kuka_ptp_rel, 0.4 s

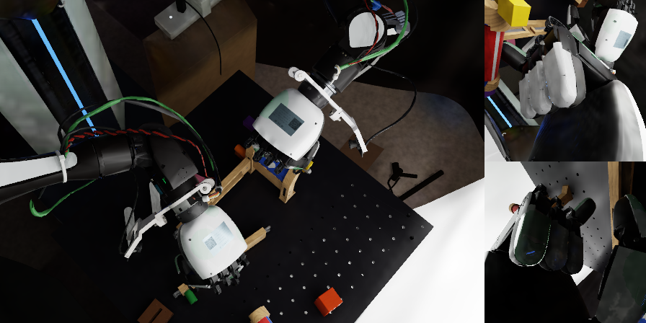R joints -20 -86 62 101 73 -161, 476 -101 62, 13 21 -97, -98 19 -9, 21, tips 38 95 69, 39 49 74, 24 75 5, 40 72 -8, 55 70 -19. L joints 13 -69 93 107 -69 -17, 435 121 119, -34 -2 -94, 0 -100 2, 16, tips 18 -93 80, 18 -50 81, 14 -73 18, 31 -73 7, 48 -74 -3. Camera 647 -201 913, -28 30 -91, 73 68 0

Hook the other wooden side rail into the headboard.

R: PTP_REL {A1 -1.09, A2 -1.04, A3 1.76, A4 -0.54, A5 -0.42, A6 0.52}
R: GRIP(28.2)
L: GRIP(0.0)
